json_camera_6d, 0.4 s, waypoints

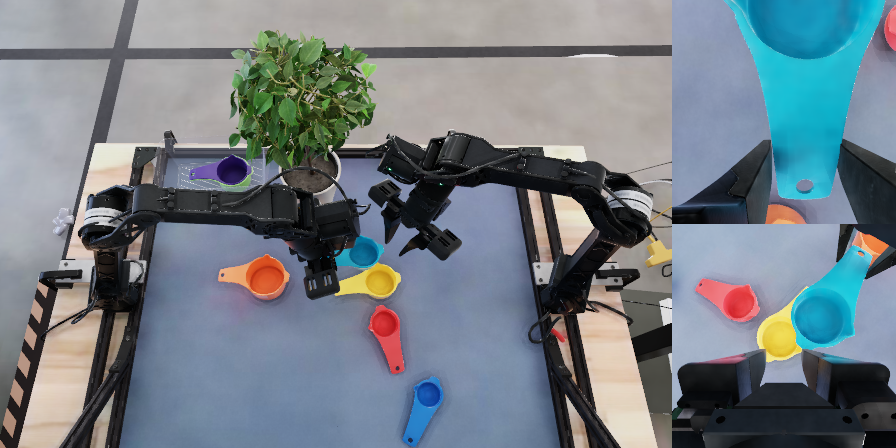R 114 41 934, -35 68 65, -70 -65 31, 32. L -21 70 955, 28 36 89, 21 88 -42, 32. Camera 1027, 1 -42 -91
{"right": {"position": [0.114, 0.041, 0.934], "rotation": [-0.626, 0.343, -0.700, -0.696, -0.650, 0.305], "gripper": 0.032}, "left": {"position": [-0.021, 0.070, 0.955], "rotation": [0.937, -0.307, -0.169, 0.212, 0.880, -0.424], "gripper": 0.032}}

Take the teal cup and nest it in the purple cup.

{"right": {"position": [0.117, 0.034, 0.927], "rotation": [-0.625, 0.343, -0.702, -0.696, -0.652, 0.301], "gripper": 0.032}, "left": {"position": [-0.028, 0.069, 0.950], "rotation": [0.937, -0.308, -0.165, 0.215, 0.880, -0.423], "gripper": 0.000}}
